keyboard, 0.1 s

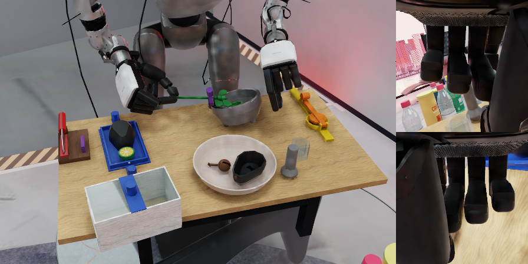R -59 615 927, 96 26 -4, -7 11 -99, 5, tips 5 104 211, -9 151 197, -14 78 131, -32 79 122, -51 87 115. L 201 612 887, -17 92 -36, 31 39 86, 22, tips -57 -101 196, -70 -166 185, -50 -79 119, -66 -78 108, -83 -83 96. Camera 874, 0 62 79, 100 0 0

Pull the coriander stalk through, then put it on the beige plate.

R> d2 s2 q1 x5 L> z8
